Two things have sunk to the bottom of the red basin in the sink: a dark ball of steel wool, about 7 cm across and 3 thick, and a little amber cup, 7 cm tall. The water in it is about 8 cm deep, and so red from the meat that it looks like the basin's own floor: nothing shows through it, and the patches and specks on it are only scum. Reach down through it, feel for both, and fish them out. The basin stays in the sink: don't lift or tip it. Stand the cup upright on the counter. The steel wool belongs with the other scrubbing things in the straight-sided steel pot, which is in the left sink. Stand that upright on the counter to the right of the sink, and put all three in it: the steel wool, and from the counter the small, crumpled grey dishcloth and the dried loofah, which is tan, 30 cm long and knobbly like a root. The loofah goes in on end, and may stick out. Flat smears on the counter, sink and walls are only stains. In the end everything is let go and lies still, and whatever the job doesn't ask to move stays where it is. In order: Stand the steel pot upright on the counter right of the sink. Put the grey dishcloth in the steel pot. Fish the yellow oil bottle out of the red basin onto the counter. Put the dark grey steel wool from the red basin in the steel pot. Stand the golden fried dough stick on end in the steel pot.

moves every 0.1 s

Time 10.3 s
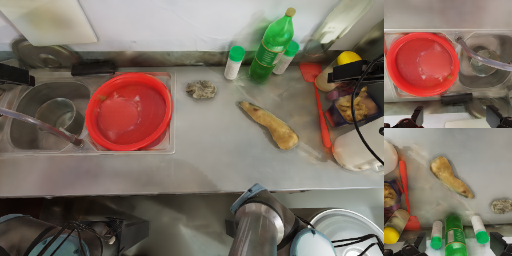C566 R590588320499588547400498500088 L404589316497589545400498498087

L495507508498499499462
L491514515497497499462
L481529532493494498462
L472541545490492497490
L463553559487489496471
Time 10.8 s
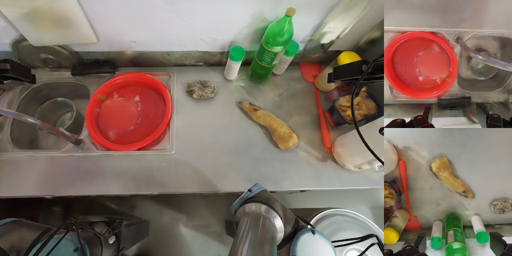C566 R590588320499588547400498500088 L401595322496591541400499494058

L457562569485487495485
L453570574484486494500
L451575577483486494500
L451581574482485493500
L451586571482485494500
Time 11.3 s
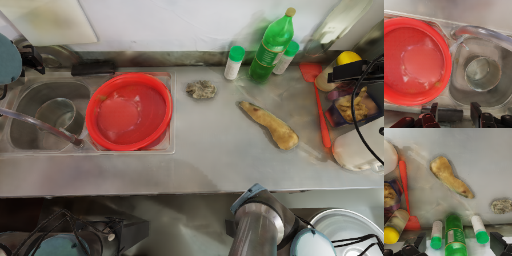C566 R590588320499588547400498500088 L388615344497597524402502480050

L453592564482485494500
L455597558483485494500
L458603550483486494500
L461607543483486494500
L464611534484486494500
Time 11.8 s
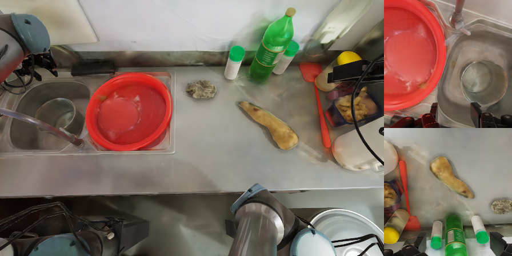C566 R590588320499588547400498500088 L375644361501600506406503465050

L467614526484487495500
L470613519486488495500
L473610513486488495500
L478599509488490496500
L481587507490491496500
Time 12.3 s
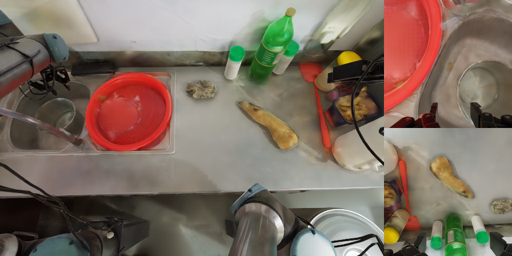C566 R590588320499588547400498500088 L366676367506599491412501453050

L485569505492493497500
L489553504494495498500
L492535502496496499500
L495521501498498499500
L497512501
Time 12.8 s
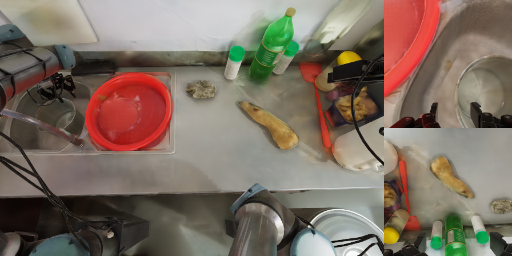C566 R590588320499588547400498500088 L363691368509599485414500449050

L498506501
L499503501
L499502500
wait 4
L499509500
L497518500
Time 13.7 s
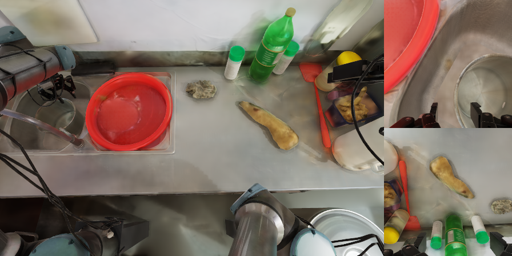C566 R590588320499588547400498500088 L362693368509599485414500449050

L496529499
L495537499
L496542499
L497544499
L498539499
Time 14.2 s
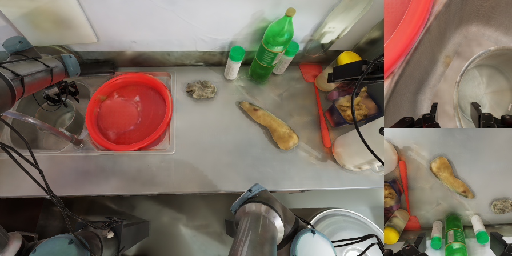C566 R590588320499588547400498500088 L361704368509598485414501449050

L499534499
L500523499
L500515499
L500508499499500500460
L500504499499500500460
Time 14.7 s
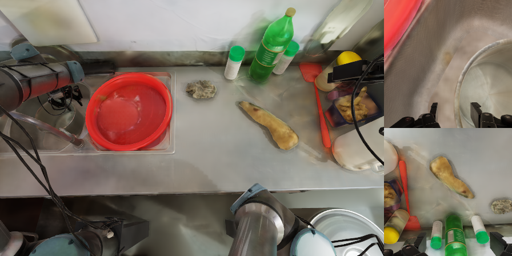C566 R590588320499588547400498500088 L361710368509598485414501449050

L500502499500500500460
hold
L500499500500500501460
L500499500500500501473
L500499500500500500487
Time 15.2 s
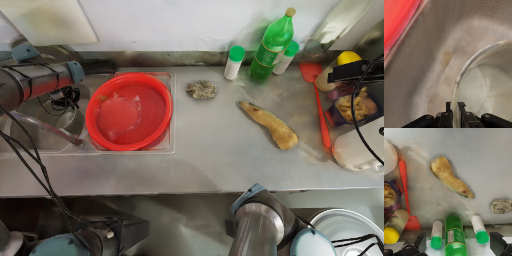C566 R590588320499588547400498500088 L361711368509598485414500449011

L500499500500500500489
L501499500500500500489
L501499500500500500489
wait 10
L500489501
L500478501
L500461501499500501490
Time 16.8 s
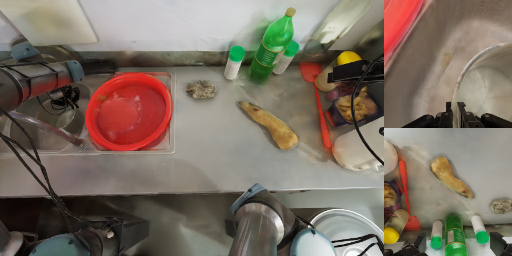C566 R590588320499588547400498500088 L361709368509598485414500449011

L500446502
L502426503498500504490
L502410504497500505490
L504396504496500507490
L504388504496500507490
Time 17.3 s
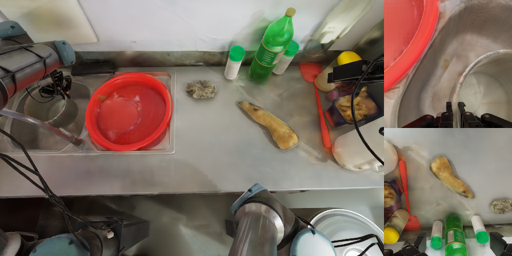C566 R590588320499588547400498500088 L362686369506598483414496449011

L511389502496500507490
L517392501496501507490
L537411495497502506490
L556429489497503505490
L578453483498505503490
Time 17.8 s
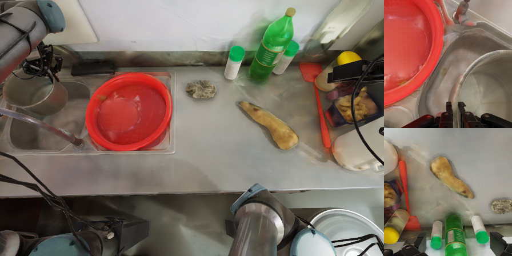C566 R590588320499588547400498500088 L368659369499598479414489450011

L594472478499506502490
L605486474499507501490
L611494472500507501490
L614498471500507500490
L616499470500507500490
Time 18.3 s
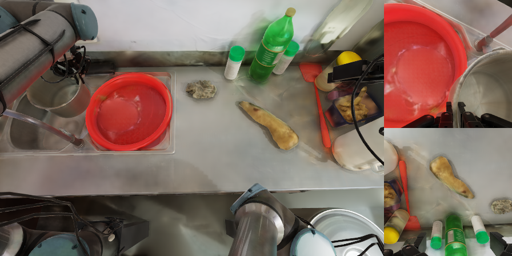C566 R590588320499588547400498500088 L401652362496598479411487456011

L616500470500507500490
L617500470500507500490
L617501470500507500490
L617501470500507500490
L617501470500507500490
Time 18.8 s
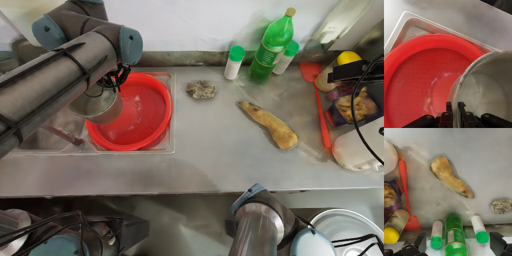C566 R590588320499588547400498500088 L437652353495598479408487463011

L617500470500507500490
L617500470500507500490
L617500470500507500490
L617500470500507500490
L617501470500507500490
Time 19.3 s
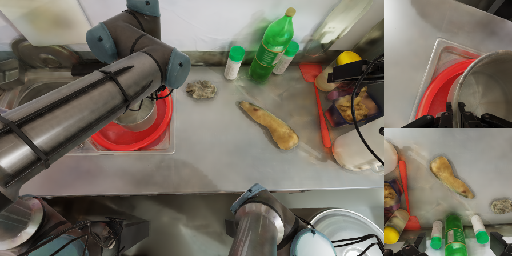C566 R590588320499588547400498500088 L472652345494598480406487469011

L618501471500507501490
L618501471500508501490
L618501471500508501490
L617501470499508500490
L614506468499506500490
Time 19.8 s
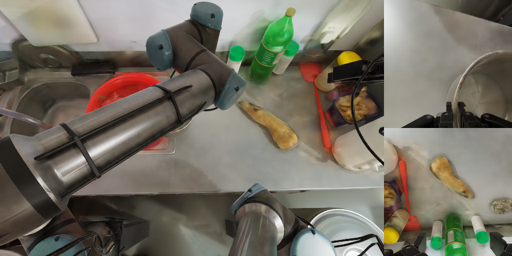C566 R590588320499588547400498500088 L507651336492598480404487477011

L611511467499505500490
L598518467500504500490
L586523467
L566527473
L550529478
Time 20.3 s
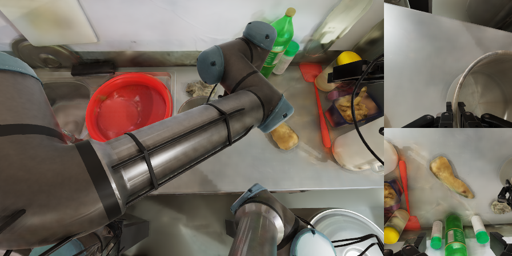C566 R590588320499588547400498500088 L535656327491598481403487481011

L532529486
L519529491
L510522495
L504516497
L502510499
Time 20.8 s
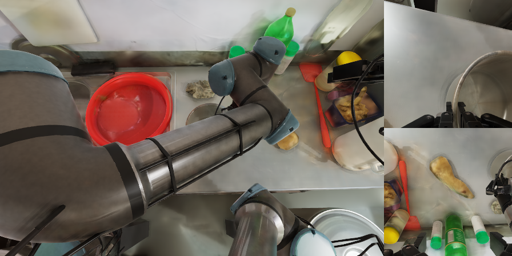C566 R590588320499588547400498500088 L541663324491598481403488481011

L500506499
L500503500
L499502500
hold
hold
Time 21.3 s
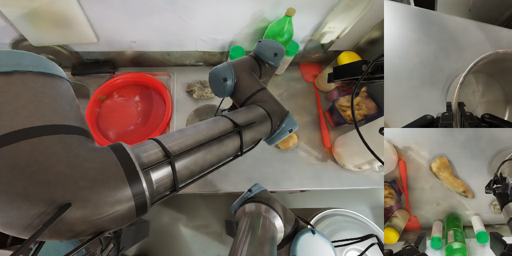C566 R590588320499588547400498500088 L542665324491598481403487481011

hold
L500499500
L500500500
L500501500
L500502500
L500503500
L500504500
L500504500
L500505500
L500505500
L500505500
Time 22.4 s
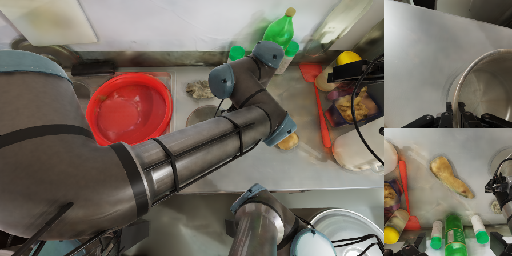C566 R590588320499588547400498500088 L541666324491598481403487481011

L500505500
L500505500
L500505500
L500500500
hold
